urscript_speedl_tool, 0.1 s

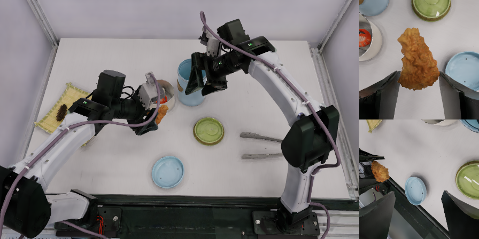R 47 719 519, -66 73 18, 73 57 36, 63. L -84 764 446, 74 59 32, 42 -3 -91, 51. Camera 945, 0 87 50, 100 0 0

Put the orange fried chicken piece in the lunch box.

speedl(in_tool([-0.046, -0.023, -0.009, 0.16, -0.09, 0.15]), a=5) # right
rq_move(69) # right
speedl(in_tool([0.042, 0.054, 0.041, -0.05, 0.09, 0.06]), a=5) # left
rq_move(125) # left
